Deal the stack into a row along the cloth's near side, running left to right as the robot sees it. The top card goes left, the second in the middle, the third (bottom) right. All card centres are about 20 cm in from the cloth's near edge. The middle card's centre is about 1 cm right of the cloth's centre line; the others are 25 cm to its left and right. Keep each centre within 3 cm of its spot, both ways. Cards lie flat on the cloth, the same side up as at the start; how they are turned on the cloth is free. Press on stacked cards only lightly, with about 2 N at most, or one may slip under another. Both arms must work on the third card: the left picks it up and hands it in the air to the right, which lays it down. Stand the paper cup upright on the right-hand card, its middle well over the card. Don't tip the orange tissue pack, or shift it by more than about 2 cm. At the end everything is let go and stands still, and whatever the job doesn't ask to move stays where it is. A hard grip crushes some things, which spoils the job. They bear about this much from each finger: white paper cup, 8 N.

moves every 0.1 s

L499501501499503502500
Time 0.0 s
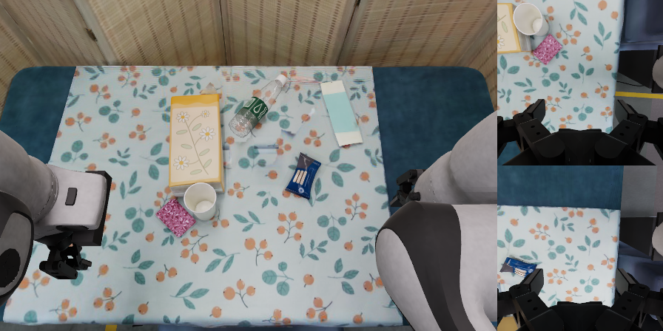C567 R558647281500600498501498400085e561560163 L432646278500600499501499400085e434561161

L498503502498507505500
L495507504496516511500
L492511507493525517500
L492516511489534522500
L493519515485539526500
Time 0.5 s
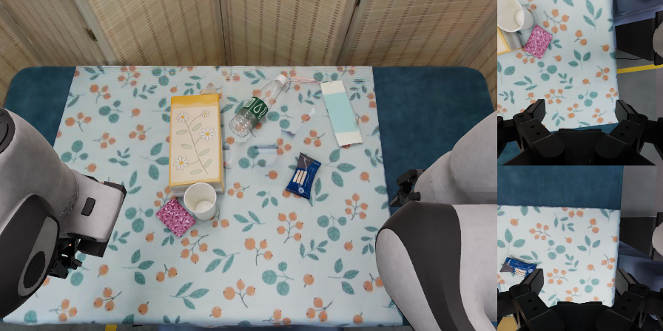C567 R558647281500600498501498400085e561560163 L429648279483598497477493403085e435559164

L494521518482543527500
L495521520481544527500
L496521520479544527500
L496520520479544526500
L498519520478543526500
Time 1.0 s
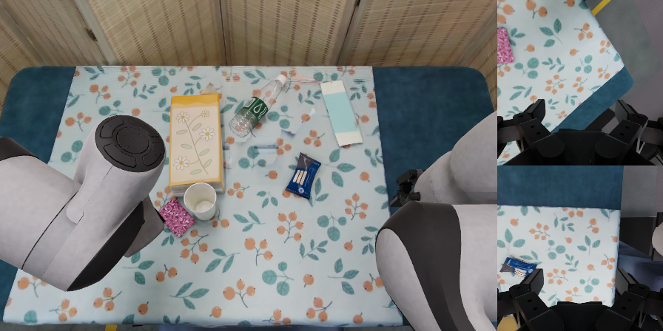C567 R558647281500600498501498400085e561560163 L427654285448586496438459433085e436555178

L499518520478543526500
L502518520477543526500
L503519519477543526500
L505520518476542526500
L506521516476542527500
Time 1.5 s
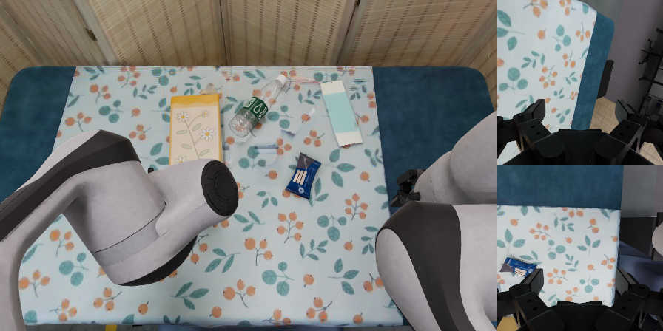C567 R558647281500600498501498400085e561560163 L427659291427568509432429481085e439553189

L508522515476541527500
L510523513476541527500
L513523513476541528500
L515524512476541528500
L518524511476541528500
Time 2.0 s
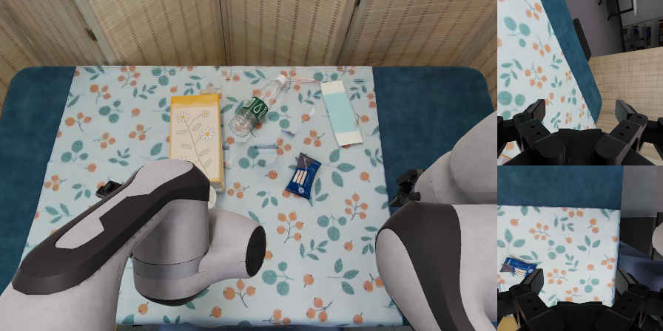C567 R558647281500600498501498400085e561560163 L430665298419548533464414535085e441553199

L520525510476541529500
L523526509476541529500
L525526508477540530500
L528527507478540530500
L531527505479540531500
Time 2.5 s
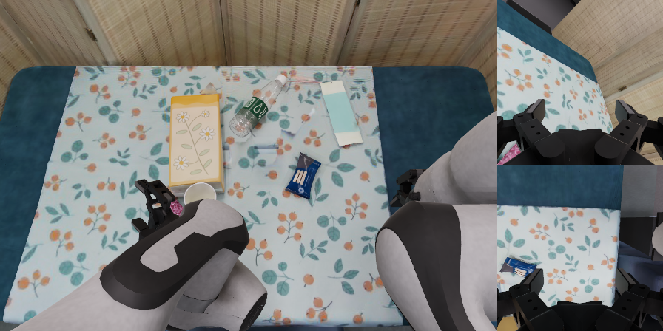C567 R558647281500600498501498400085e561560163 L440672303431533565527429565085e444554206

L534528504480540531500
L536529502481540532500
L539530500482541532500
L541530498483541532500
L543530495485540531500
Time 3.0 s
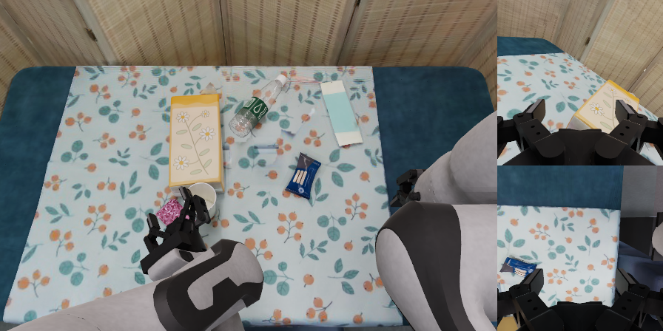C567 R558647281500600498501498400085e561560163 L453681306460529587580465549085e446555212

L543529494486538530500
L540527493489533526500
L536524493491529523500
L527520493494521517500
L519517494495516512500
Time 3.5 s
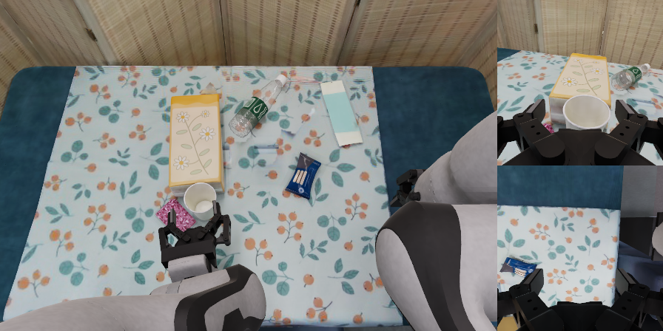C567 R558647281500600498501498400085e561560163 L466687305485532593598495517085e447556215

L512513495497510507500
L507510496497506504500
L503508497498503503500
L502508497498502502500
L502507497498502502500
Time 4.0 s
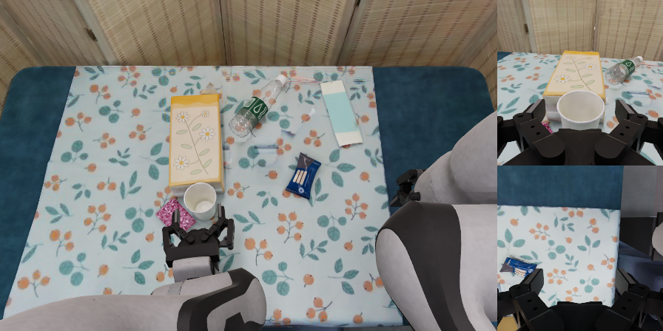C567 R558647281500600498501498400085e561560163 L468688305489533594599499513085e447556216

L502507497
L502507498
L501505499
L500504499
hold
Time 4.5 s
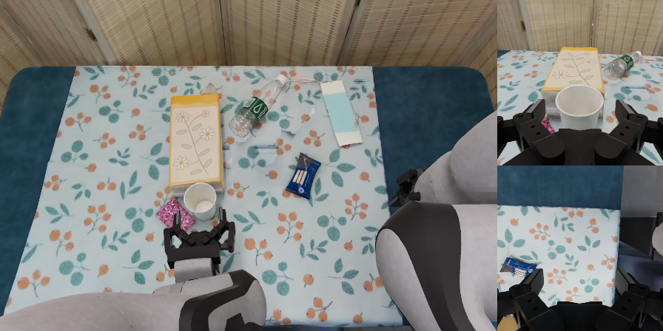C567 R558647281500600498501498400085e561560163 L469690304490535593599500511085e447556217

hold
L500499502
L500498502
L499498502
L500498502
L500498502
L500498501
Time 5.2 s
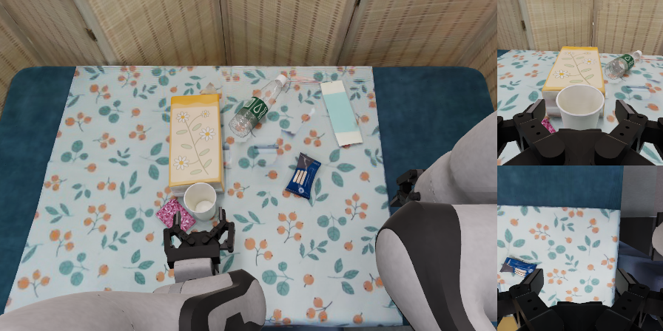C567 R558647281500600498501498400085e561560163 L469690304490535593599500511085e447557218

L501498501
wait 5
L499505501
L499511502
L498523505
L498536506
L499544509
L500549512498499498500
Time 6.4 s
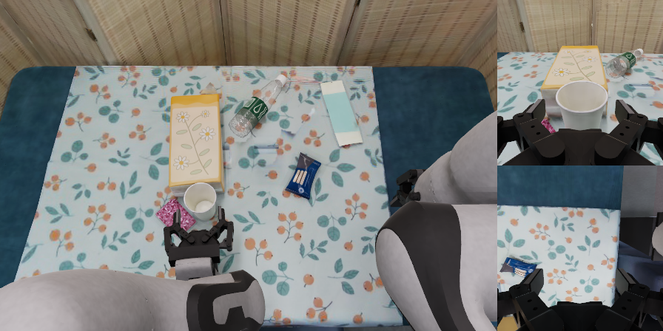C567 R558647281500600498501498400085e561560163 L468695306490533594599503510085e448560226

L501542515498499497500
L501532517499499496500
L501520518499499496500
L500510519499499496500
L500504517500499496500
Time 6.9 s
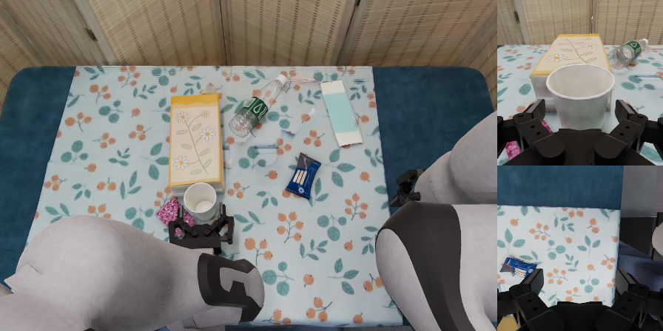C567 R558647281500600498501498400085e561560163 L467704312490533594599503510085e450566239

L500501515499499497500
L499503509498499497500
L499505505498499497500
L499505502498499497500
L499505500498499498500
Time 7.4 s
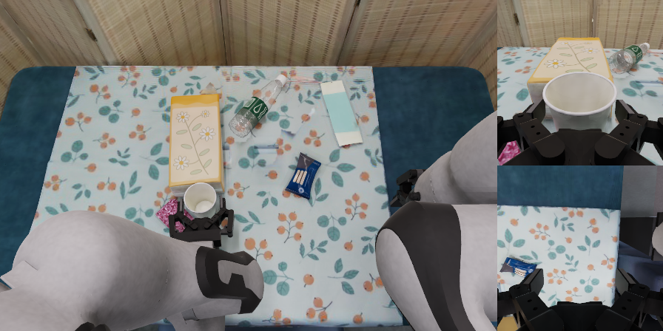C567 R558647281500600498501498400085e561560163 L467703315490532594599502510085e450567239

L499506500498499498482
L499506500498499498482
L500505500498499498483
L501504501
L502503500
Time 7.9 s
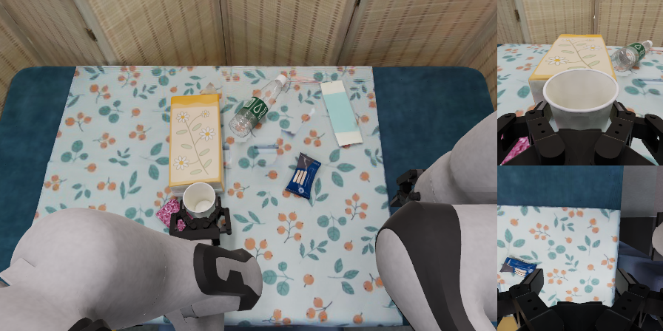C567 R558647281500600498501498400085e561560163 L466704315489534593599501511067e449567240

L503501500
L503500499
L502500499
hold
hold
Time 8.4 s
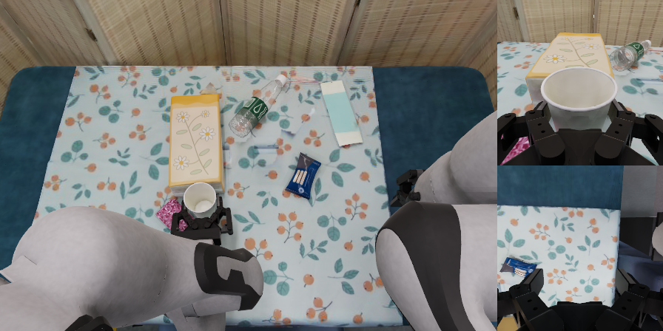C567 R558647281500600498501498400085e561560163 L467705315490535593599500511067e449567240

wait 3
L499495500
L499492499
L499487499
L500483499
L500474497
L499466495
L498465493
L496466490
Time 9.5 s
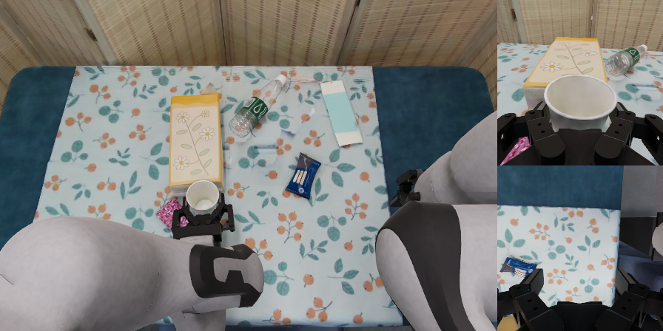C567 R558647281500600498501498400085e561560163 L469700316491535593599498510067e448564236

L493473489
L492481489501499503500
L492486491501498503500
L492490492500498503500
L493491493500498503500
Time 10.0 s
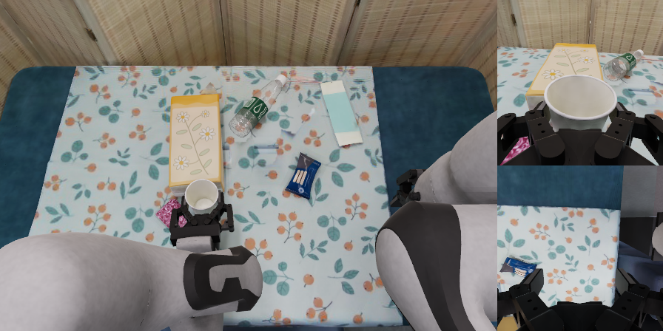C567 R558647281500600498501498400085e561560163 L469696315492535593600498509067e447561231

L493490493500498503500
L494490493500498503500
L496491495
L498493497
L499497499
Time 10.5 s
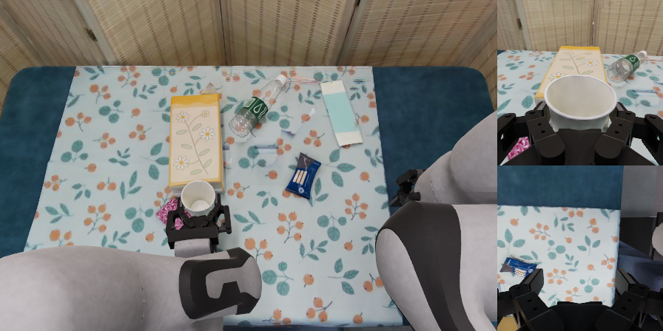C567 R558647281500600498501498400085e561560163 L467694313490534593599500511067e447560228

hold
L501503500
L502504501
L502504501
L502504501
L502504501
L502504501
L502504501
L501504501
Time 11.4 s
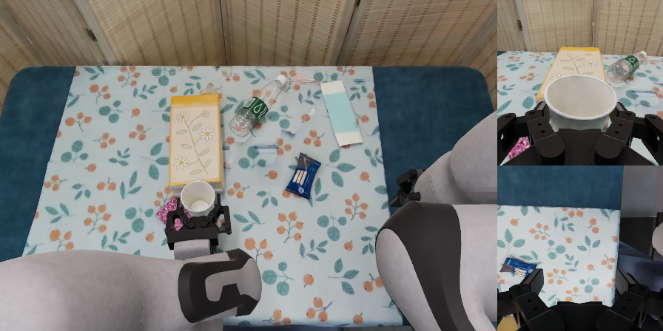C567 R558647281500600498501498400085e561560163 L467693313490534593599501511067e447559227

L500503502
L500503502
L500502503
L500501503
L500500503
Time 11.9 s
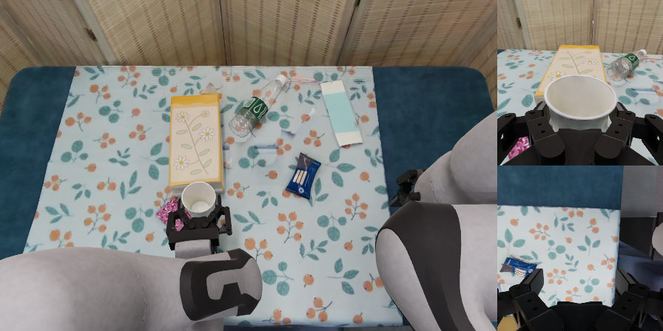C567 R558647281500600498501498400085e561560163 L467694312490535593599501510067e447560228

L499499502
L499499501
hold
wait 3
L496500496500496500500
L493500493500492500500
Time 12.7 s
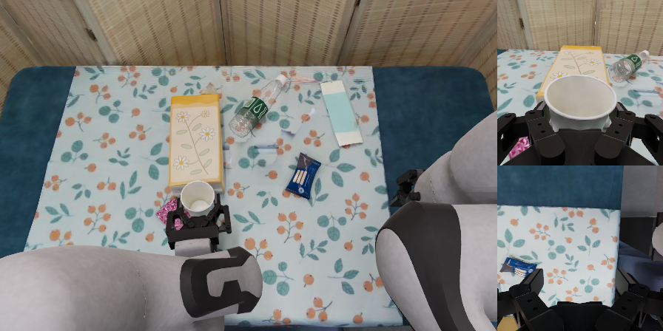C567 R558647281500600498501498400085e561560163 L466694313487535593599500514067e448560228

L484500483500482500500
L479500475501473500500
L474500467501466500500
L473500462501462500500
L471501462500460500500
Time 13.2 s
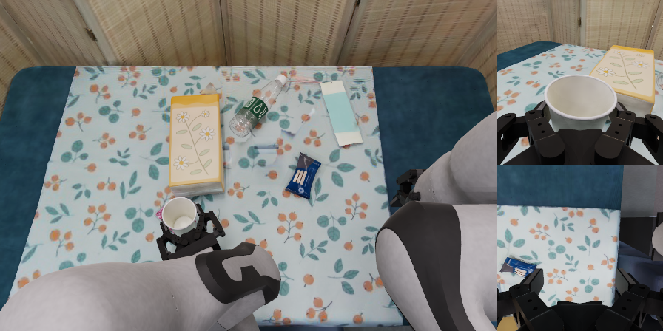C567 R558647281500600498501498400085e561560163 L456694303454534582587500548067e451560227

L469502464500459500500
L468503466500457499500
L467503467500456499500
L468504468500457499500
L469504468500457499500
